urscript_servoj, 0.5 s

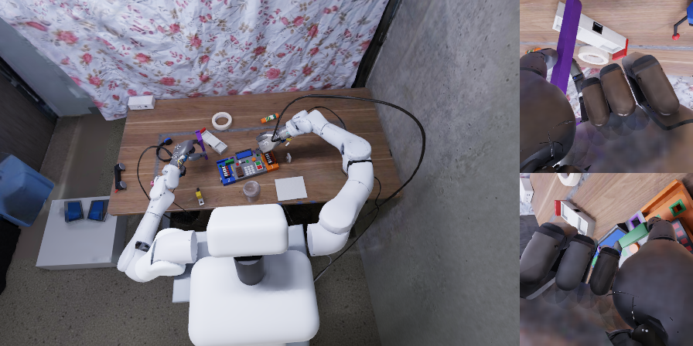R joints 22 -41 -98 -72 -100 33 -46, 596 -65 109, 55 19 -82, 23 -97 -7, 45, tips -49 -128 238, -49 -185 243, -20 -140 138, -1 -142 133, 16 -149 128. L joints 63 44 8 -107 21 8 -8, 579 226 129, 23 -52 -82, 91 42 -2, 11, tips -80 151 210, -80 176 215, -43 152 124, -25 150 119, -8 162 112. Camera -192 -21 1305, 47 -1 -88, -6 -100 -1
servoj([0.3818, -0.7150, -1.7100, -1.2573, -1.7513, 0.5739, -0.7954]) # right
rq_move(133) # right
set_thumb([-0.049, -0.128, 0.238]) # right
set_index([-0.049, -0.185, 0.243]) # right
set_middle([-0.020, -0.140, 0.138]) # right
set_ring([-0.001, -0.142, 0.133]) # right
set_little([0.016, -0.149, 0.128]) # right
servoj([1.1056, 0.7602, 0.1377, -1.8589, 0.3677, 0.1375, -0.1340]) # left
rq_move(225) # left
set_thumb([-0.080, 0.151, 0.210]) # left
set_index([-0.080, 0.176, 0.215]) # left
set_middle([-0.043, 0.152, 0.124]) # left
set_ring([-0.025, 0.150, 0.119]) # left
set_little([-0.008, 0.162, 0.112]) # left

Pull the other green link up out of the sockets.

servoj([0.4049, -0.9471, -1.7335, -1.4776, -1.7734, 0.5627, -0.8060]) # right
rq_move(255) # right
servoj([0.9968, 0.6658, 0.2906, -1.9704, 0.4739, 0.3441, -0.1713]) # left
rq_move(255) # left
